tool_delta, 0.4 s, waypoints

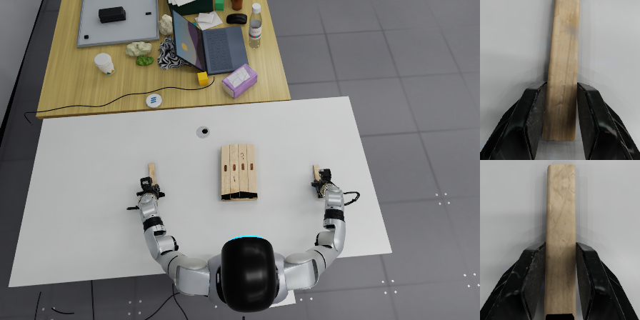R 313 1120 377, -3 81 59, 100 0 5, 24. L -357 1120 357, -16 73 66, 97 -1 24, 24. Camera 1132, -1 92 39, 100 1 0

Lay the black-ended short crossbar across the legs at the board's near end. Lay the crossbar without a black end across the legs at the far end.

R501497497501499499492 L504502497499500501492
